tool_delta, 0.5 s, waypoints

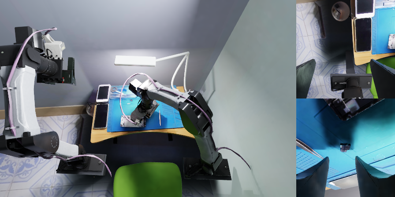R 25 808 407, 2 100 -1, -82 2 57, 41. L -349 538 392, 3 88 48, 100 -1 -4, 87. Camera 845, 1 87 50, 100 -1 0

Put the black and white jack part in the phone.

R507500505503501509501 L500500500500500500500
